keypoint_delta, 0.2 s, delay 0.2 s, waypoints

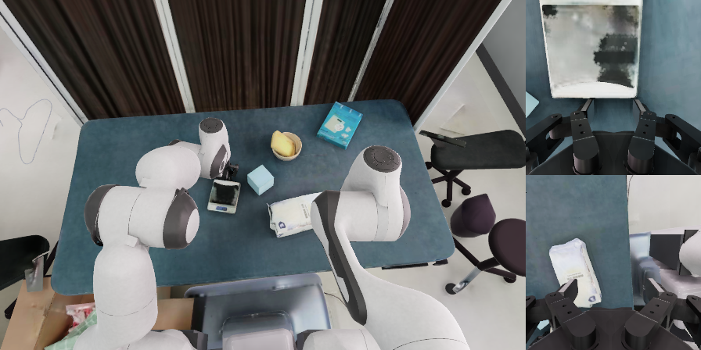R 233 876 318, 1 100 -1, 0 -1 -100, 85. L -142 1159 598, 0 100 0, -99 0 14, 50. Camera 1179, 1 89 46, 100 -1 0

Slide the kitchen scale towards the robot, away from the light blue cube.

L508496453495501502504501501
